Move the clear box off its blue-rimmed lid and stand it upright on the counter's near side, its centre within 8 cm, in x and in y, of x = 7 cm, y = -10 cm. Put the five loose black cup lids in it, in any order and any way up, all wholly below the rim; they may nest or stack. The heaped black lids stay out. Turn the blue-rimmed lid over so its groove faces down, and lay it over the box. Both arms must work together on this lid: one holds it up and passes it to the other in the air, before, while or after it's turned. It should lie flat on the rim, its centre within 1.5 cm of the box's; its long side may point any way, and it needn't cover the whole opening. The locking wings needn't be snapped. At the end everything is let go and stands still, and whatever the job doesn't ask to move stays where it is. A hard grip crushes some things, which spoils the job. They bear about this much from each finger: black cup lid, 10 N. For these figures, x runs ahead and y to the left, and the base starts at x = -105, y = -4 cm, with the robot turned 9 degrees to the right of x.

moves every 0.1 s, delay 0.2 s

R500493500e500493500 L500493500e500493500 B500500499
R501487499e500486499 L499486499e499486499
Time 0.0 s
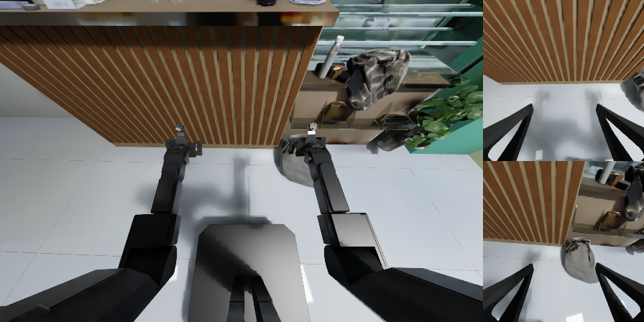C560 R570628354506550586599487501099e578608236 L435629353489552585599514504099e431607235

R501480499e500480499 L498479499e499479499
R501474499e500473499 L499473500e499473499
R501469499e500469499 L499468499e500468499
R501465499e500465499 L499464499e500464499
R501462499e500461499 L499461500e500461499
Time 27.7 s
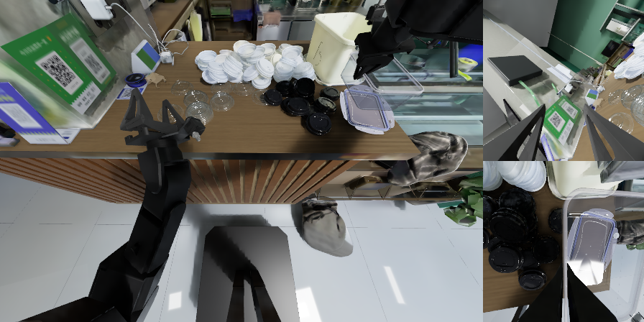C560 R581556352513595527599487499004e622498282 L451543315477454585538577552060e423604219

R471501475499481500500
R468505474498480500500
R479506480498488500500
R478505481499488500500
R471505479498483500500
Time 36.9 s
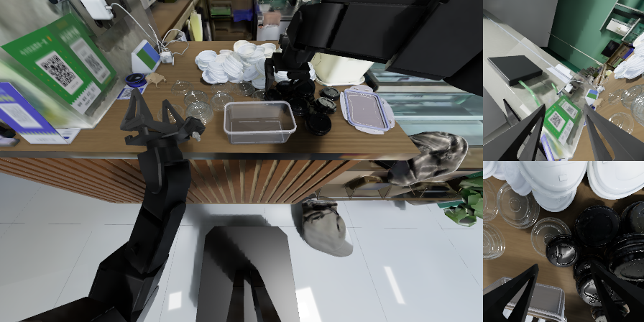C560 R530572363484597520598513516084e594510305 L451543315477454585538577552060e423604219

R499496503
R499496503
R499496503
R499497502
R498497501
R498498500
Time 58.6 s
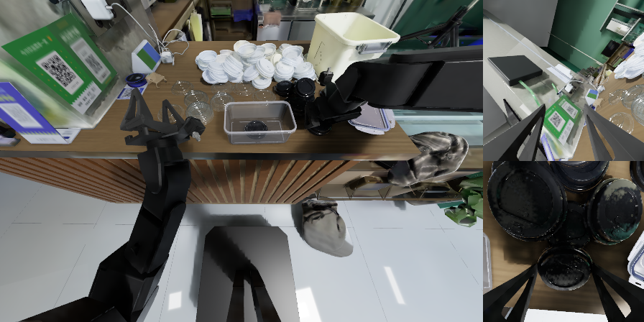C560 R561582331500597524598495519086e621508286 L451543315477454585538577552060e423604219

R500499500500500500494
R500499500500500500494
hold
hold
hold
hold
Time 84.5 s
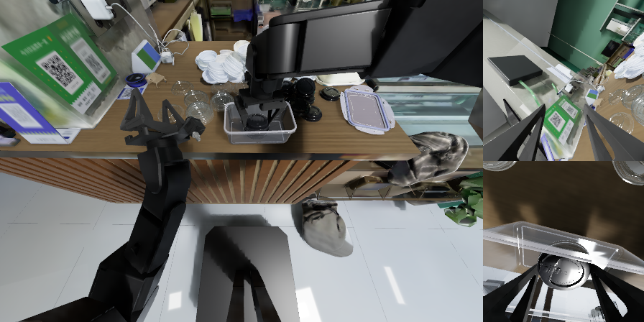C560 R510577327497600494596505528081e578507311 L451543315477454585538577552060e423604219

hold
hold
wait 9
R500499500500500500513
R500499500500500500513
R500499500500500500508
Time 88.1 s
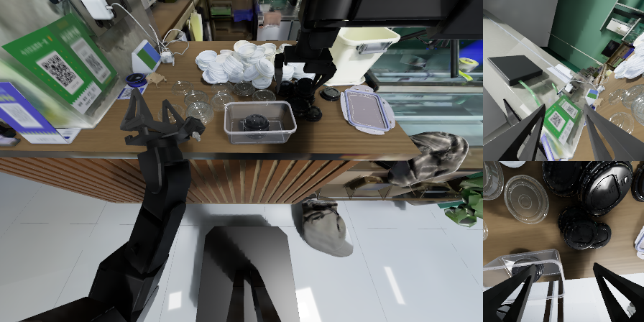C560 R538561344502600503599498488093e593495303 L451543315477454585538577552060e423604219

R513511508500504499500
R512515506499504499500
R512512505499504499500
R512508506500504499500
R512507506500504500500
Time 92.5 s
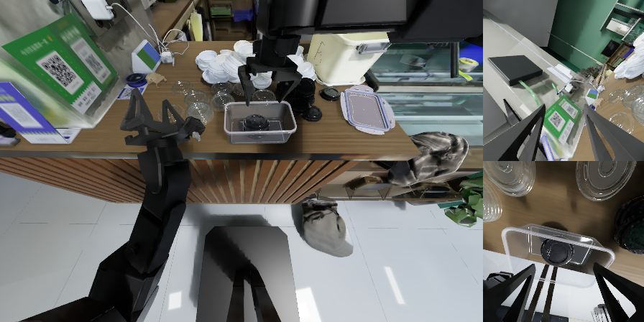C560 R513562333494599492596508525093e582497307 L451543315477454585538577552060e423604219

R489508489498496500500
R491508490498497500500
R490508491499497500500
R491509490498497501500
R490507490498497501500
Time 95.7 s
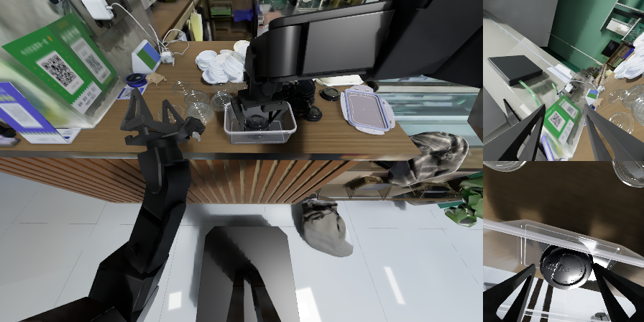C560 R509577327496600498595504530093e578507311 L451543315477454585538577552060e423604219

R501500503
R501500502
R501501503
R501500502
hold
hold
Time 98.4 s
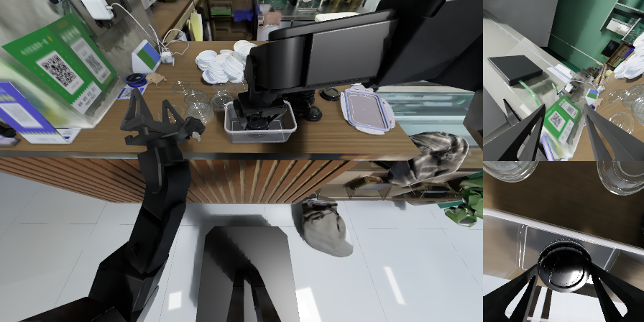C560 R509577327497599514596499529081e578508311 L451543315477454585538577552060e423604219

R502501496
R502499496
R502498496
R502498496
R501498496
R502499498
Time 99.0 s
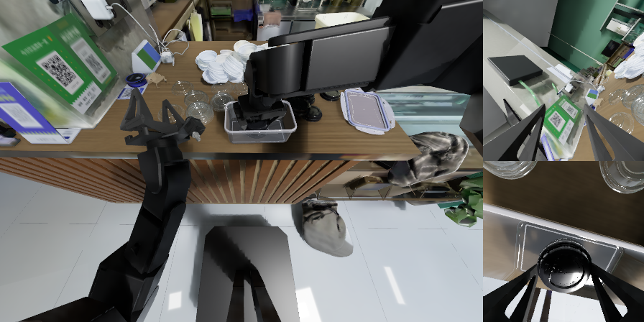C560 R509578326496599514595499530081e578510311 L451543315477454585538577552060e423604219

R503498499
R502498500
hold
R499498500
R499498500
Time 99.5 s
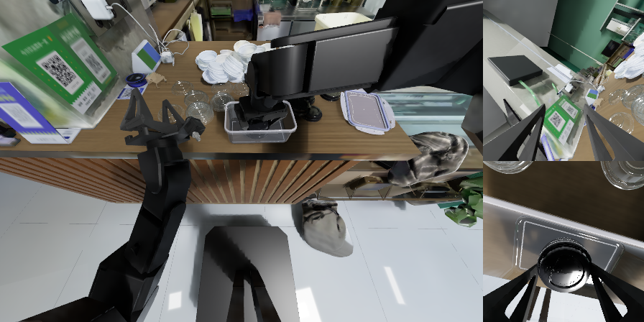C560 R510579325496599514595499531081e579510311 L451543315477454585538577552060e423604219

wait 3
R500499500500500500513
R500499500500500500513
R500499500500500500508
hold
hold
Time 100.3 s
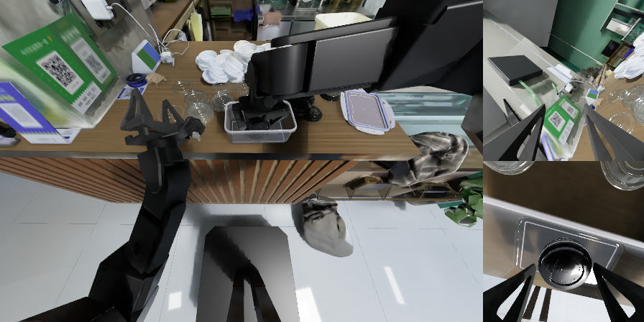C560 R510578326496599514595499530092e579509311 L451543315477454585538577552060e423604219

hold
R500489500
R500479500
R499466501
R500458502
R506461506500503500500
R513466509498506500500
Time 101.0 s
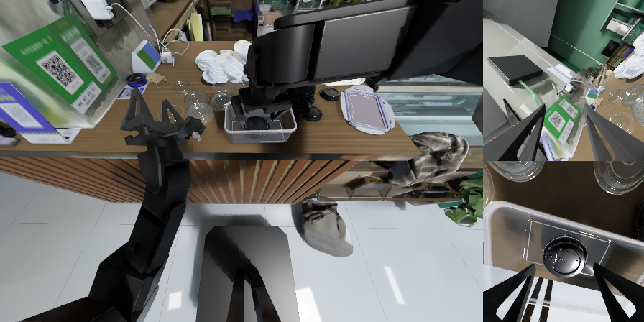C560 R510571325496599514595499531093e579505310 L451543315477454585538577552060e423604219

R524479518497512499500
R531489526497516499500
R526496522497513499500
R528498521497512498500
R530496522497512498500
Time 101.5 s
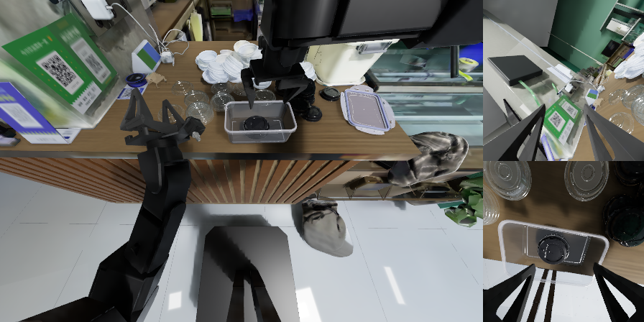C560 R517561330498599510598500519093e585496306 L451543315477454585538577552060e423604219

R534495525497514498500
R536495526497515498500
R535496526497514498500
R534496526497513498500
R535498526496515498500
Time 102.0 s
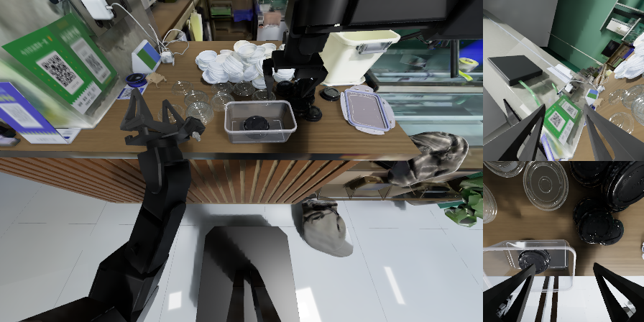C560 R531561338502600505600498502093e590494304 L451543315477454585538577552060e423604219

R532500524497515498500
R528501521497514499500
R520500514498509499500
R513505510499506499500
R509509506499503500500
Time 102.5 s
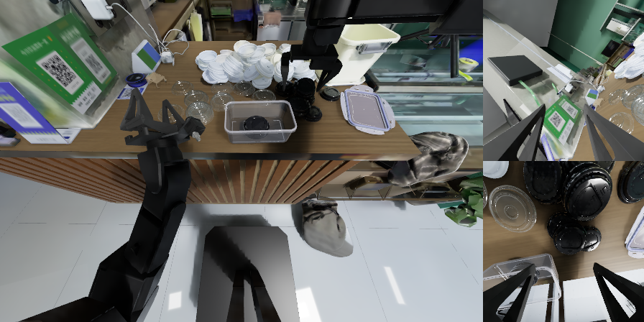C560 R543562347505600499599495484093e593493302 L451543315477454585538577552060e423604219

R507511505
R508512504
R507508505
R507506505500503500500
R507506505500503500500
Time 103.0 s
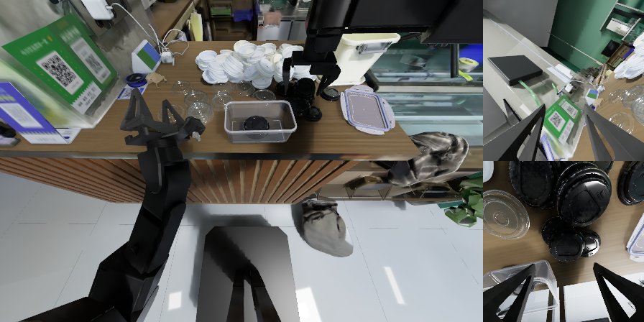C560 R545566349505600497598495482093e593496303 L451543315477454585538577552060e423604219

R507507505
R507505505
R506501505
R506499504
R506498505
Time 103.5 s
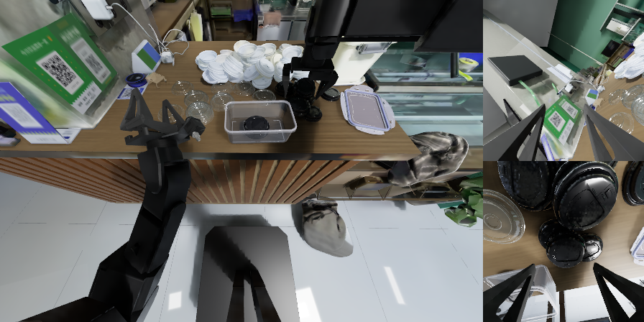C560 R546570349505600497598494482093e593498303 L451543315477454585538577552060e423604219

R505498504
R505498504
R505498504
R504498503
R503499502
R501498501
hold
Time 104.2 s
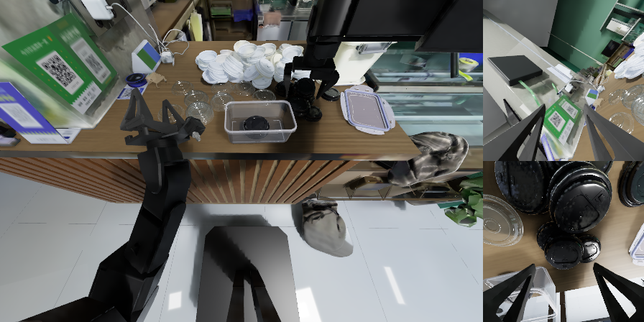C560 R547570350505600497598495480093e594498303 L451543315477454585538577552060e423604219

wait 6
R500502500500500501500
R500505500501500502500
R501508500
R500511497499499502500
R498510497
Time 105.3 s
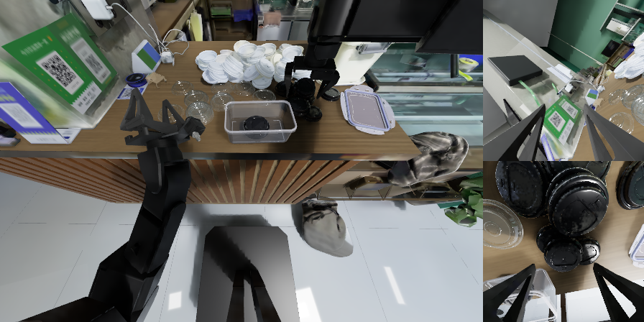C560 R548571351504600498598496479093e594499303 L451543315477454585538577552060e423604219

R498508498
R497507498
R497507498
R498507499
R498507499
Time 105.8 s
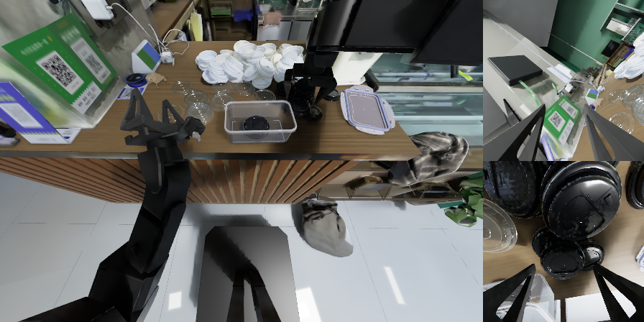C560 R548575350503600498598497480093e595502303 L451543315477454585538577552060e423604219

R498506499
R498505499
R498505500
R498505500
R498504500
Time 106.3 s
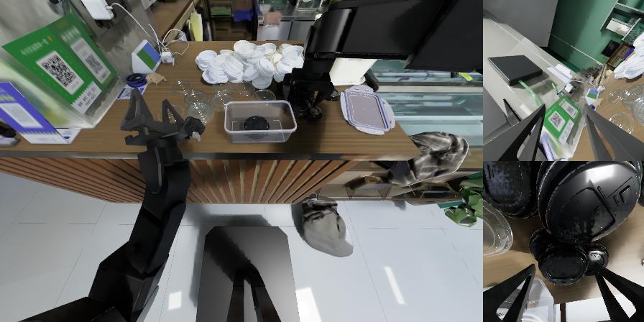C560 R548578350503600498598497480093e595505304 L451543315477454585538577552060e423604219

R498504500
R498502500
R498501499
R498500500
R498500500
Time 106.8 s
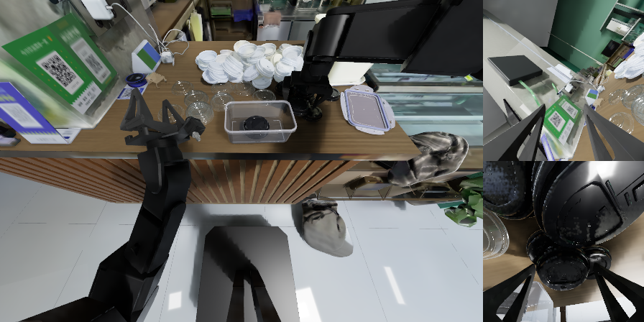C560 R548580350503600498598497480093e596506304 L451543315477454585538577552060e423604219

R498500500
R498500500
hold
hold
R498499500
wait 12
R500499499500500500493
R500499499500500500493
hold
hold
hold
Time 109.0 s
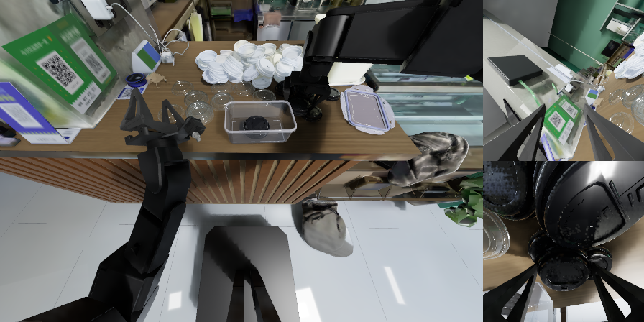C560 R548580350503600498598497480086e596506304 L451543315477454585538577552060e423604219

hold
R500499499500500500494
R500499499500500500494
hold
hold
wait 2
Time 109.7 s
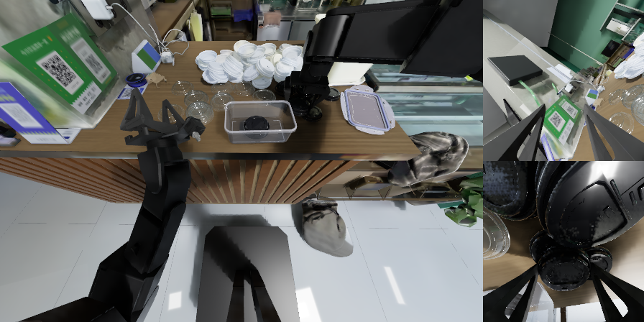C560 R548580350502600498598497480081e596506304 L451543315477454585538577552060e423604219

R499490500
R499481500
R499469501
R499460503
R500474502
R500490500
R500500496
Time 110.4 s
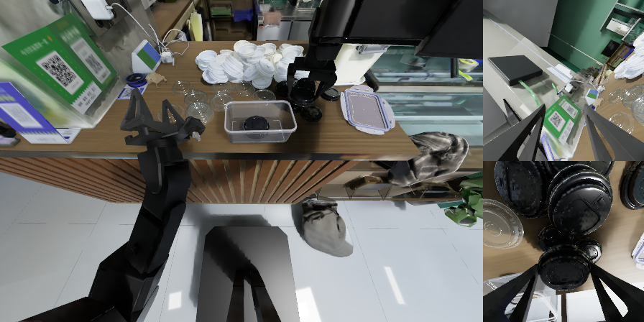C560 R548569351502600499598498479081e596500303 L451543315477454585538577552060e423604219

R500500496
R500500497
R500500497
R500499498
R499499498
R500499499
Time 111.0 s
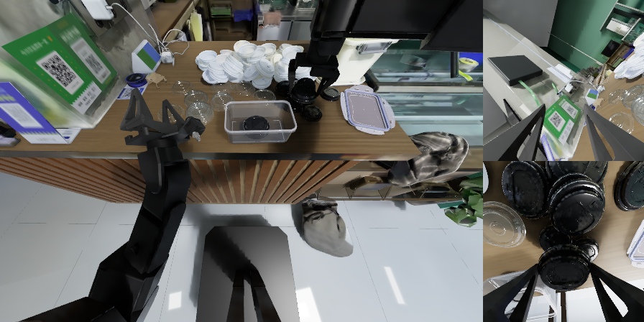C560 R548568351502600499598497480081e595498302 L451543315477454585538577552060e423604219

hold
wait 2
R496485498500496501500
R493472496500492501500
R483472491502490501500
R474481486502489500500
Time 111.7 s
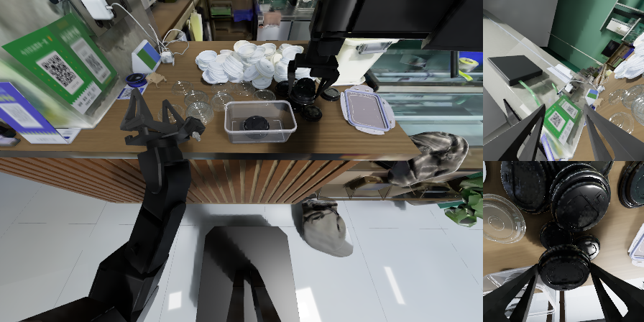C560 R547567350502600497599498484081e595497302 L451543315477454585538577552060e423604219

R468492480500488501500
R463494479501488501500
R462495479501489501500
R463497479500489501500
R462497480501489502500
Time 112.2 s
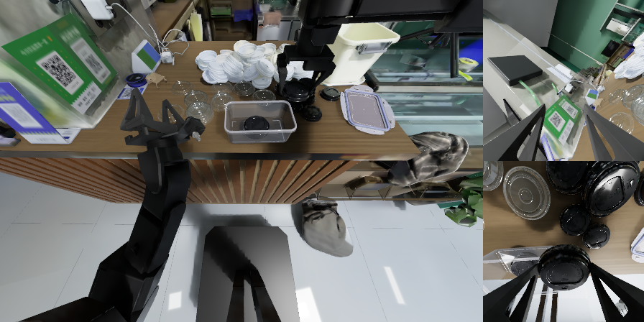C560 R536561342502600498600498500081e592492302 L451543315477454585538577552060e423604219

R463497480501489502500
R464499479500490501500
R464502478500488501500
R464501479500486502500
R477501486500491501500
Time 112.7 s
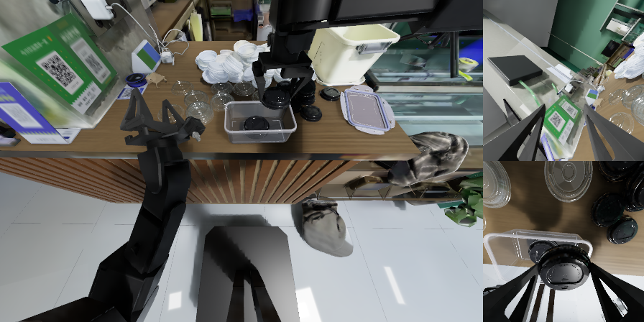C560 R520560333501600500599499516081e584492306 L451543315477454585538577552060e423604219

R484508491500494501500
R487514494500495501500
R487517493499495501500
R490509495500497501500
R495507499
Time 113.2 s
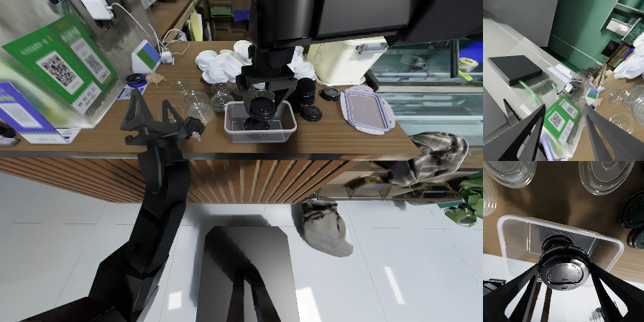C560 R512565328500600499596500527081e578495308 L451543315477454585538577552060e423604219

R496508500
R497509499
R497508500
R497506501
R497507501
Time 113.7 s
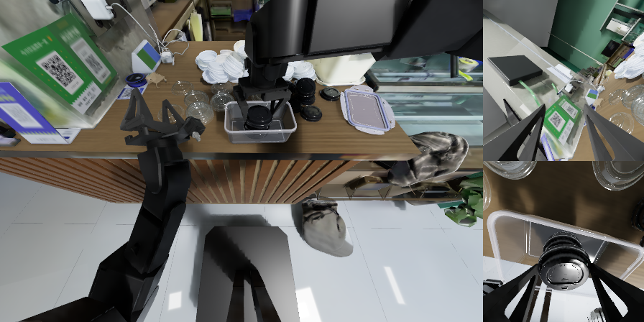C560 R510569327499600498596501529081e577499309 L451543315477454585538577552060e423604219

R497507501
R497506501
R497503501
R497501502
R497500502
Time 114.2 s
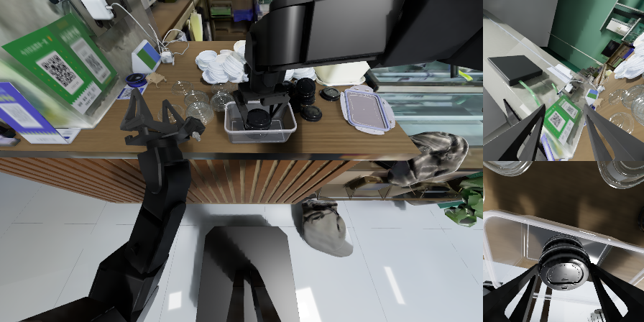C560 R510572326499600498596501529081e577502310 L451543315477454585538577552060e423604219

R497500502
R497500502
R497500502
R498500501
hold
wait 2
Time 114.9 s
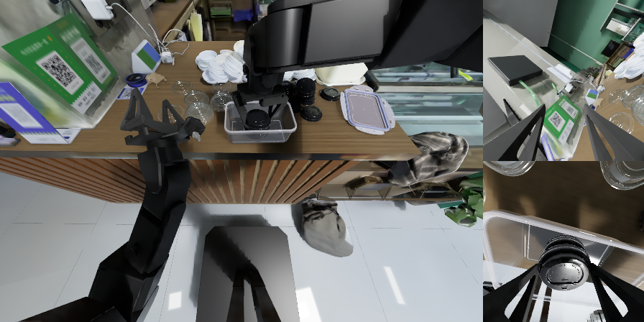C560 R510572326499600499595501530081e577502310 L451543315477454585538577552060e423604219

R500501500
R500503501
R500505500
R500506501
R500505501
R500504501
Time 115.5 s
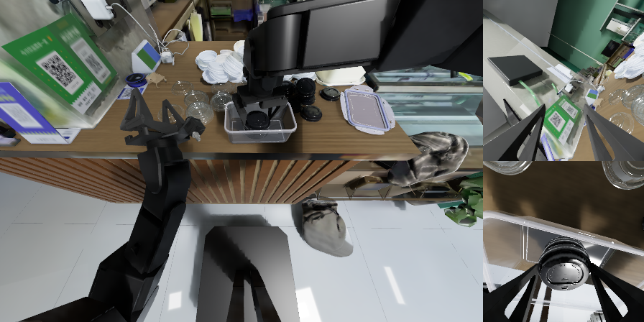C560 R510574326499600499595501530081e577503310 L451543315477454585538577552060e423604219

R500502502
R500500502
R500499502
R501498503
R501498503
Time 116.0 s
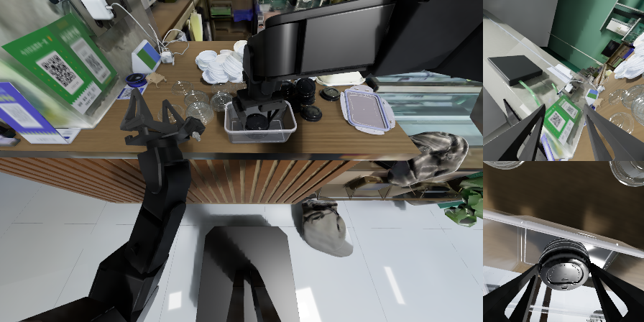C560 R509576326499600499595501530081e576505311 L451543315477454585538577552060e423604219

R501498502
R501498502
R500498501
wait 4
R500499500500500500512
R500499500500500500512
R500499500500500500508
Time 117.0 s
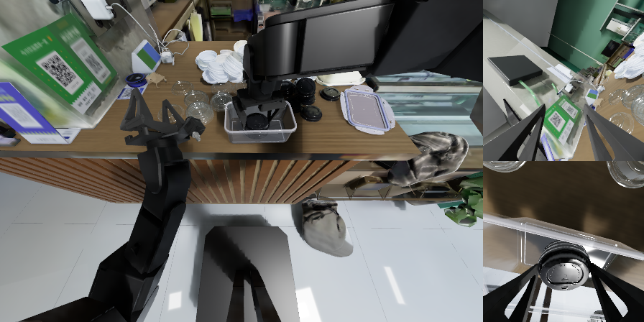C560 R509576327499600499596501530083e576505311 L451543315477454585538577552060e423604219

hold
hold
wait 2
R500488500
R500477500
R501464502
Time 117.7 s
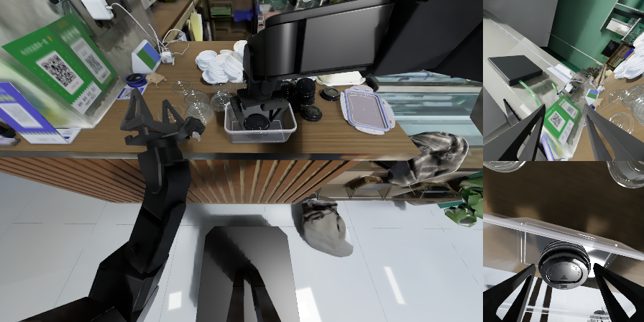C560 R510576326499600499596501530093e576504310 L451543315477454585538577552060e423604219

R501457501
R514466505503498502495
R527478510505496503495
R529490506503499502500
R530497505503500501494
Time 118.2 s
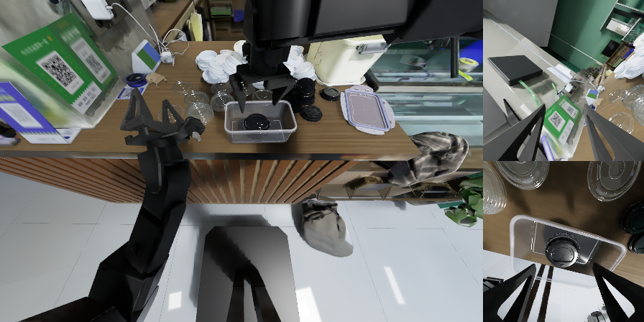C560 R511562329498600502595501532090e579494307 L451543315477454585538577552060e423604219

R530498505504496501494
R538499508503497501500
R542498510504499502494
R539499509504499502494
R539499508504498501500
